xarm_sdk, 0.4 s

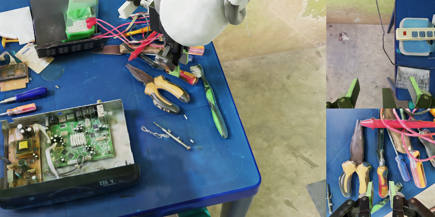R 395 -221 46, 0 -1 -100, 69 -73 1, 31. L 350 530 400, 47 -2 -88, 0 -100 3, 87. Camera -109 -53 709, 52 -14 -85, -27 -96 -1
right.set_servo_cartesian([394.9, -221.3, 46.4, 179.7, 0.3, 43.3])
right.set_gripper_position(305)
left.set_servo_cartesian([349.8, 530.0, 399.8, 178.3, -28.1, 0.9])
left.set_gripper_position(848)

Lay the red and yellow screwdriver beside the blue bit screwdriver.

right.set_servo_cartesian([403.1, -218.0, 46.9, 179.7, -0.1, 42.4])
right.set_gripper_position(304)
left.set_gripper_position(849)
